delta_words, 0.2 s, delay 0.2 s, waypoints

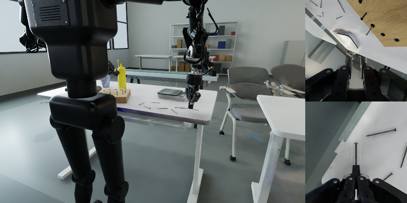R 190 293 820, -5 100 0, -20 -1 98, 1. L -224 171 1092, 84 51 18, -48 54 69, 19. Camera 339, 0 31 95, 100 0 0

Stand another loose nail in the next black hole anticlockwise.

R left 87 up 40 away 69 tipaway 1 cw 9 tipleft 8 close 1 L right 4 down 1 near 3 tipnear 5 ccw 4 tipright 1 open 1
